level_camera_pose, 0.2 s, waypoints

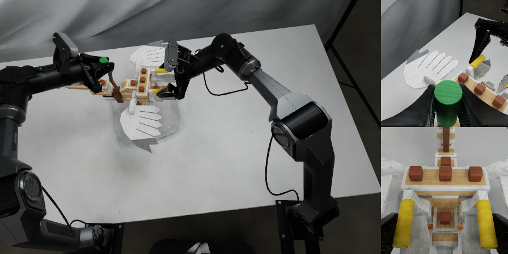R -116 625 422, -80 59 1, 3 2 100, 86. L -256 547 429, 69 45 57, 64 -2 -77, 19. Camera 840, -5 92 40, 100 6 0
R471656356420559501503502600086 L436637357569545557564498423019

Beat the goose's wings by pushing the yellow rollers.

R471657355419559503504501600045 L436637357569545557564498423000
